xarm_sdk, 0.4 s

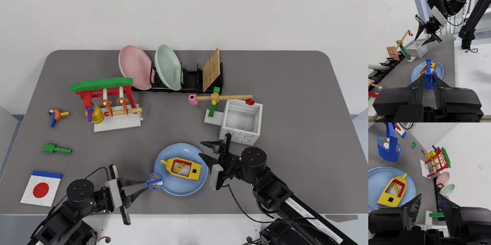R 255 -76 186, 56 73 -38, 63 -8 77, 40. L 145 101 169, 39 -86 -34, -92 -32 -25, 14. Camera -3 -9 880, 45 -1 -89, 0 -100 1
right.set_servo_cartesian([255.1, -76.0, 185.7, 116.3, -30.5, 128.5])
right.set_gripper_position(396)
left.set_servo_cartesian([145.5, 101.2, 168.6, -144.2, -65.2, -104.0])
left.set_gripper_position(136)

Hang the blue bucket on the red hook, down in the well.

right.set_servo_cartesian([187.6, -43.1, 184.7, 130.5, -51.1, 137.3])
right.set_gripper_position(394)
left.set_servo_cartesian([133.0, 84.6, 166.6, -137.9, -64.1, -117.4])
left.set_gripper_position(0)
